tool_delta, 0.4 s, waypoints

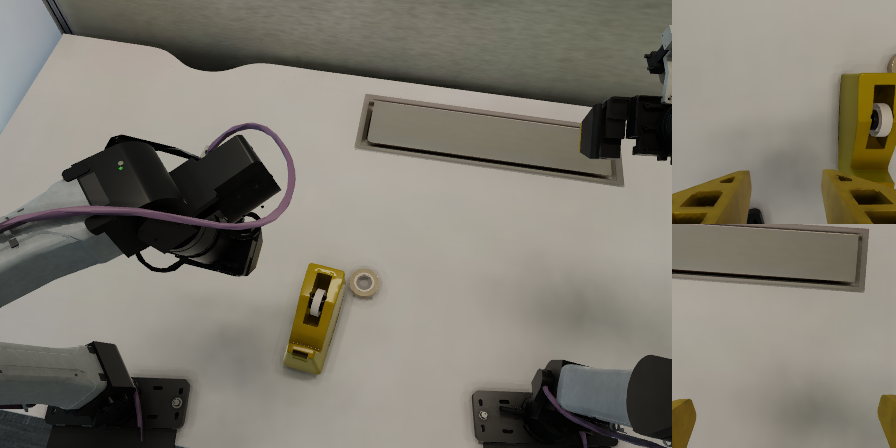R 357 489 371, 2 88 47, 100 2 -6, 94. L -138 595 284, 7 95 30, 97 0 -25, 36. Camera 792, 0 88 47, 100 0 0

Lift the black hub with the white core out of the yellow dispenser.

L467594558500495502499
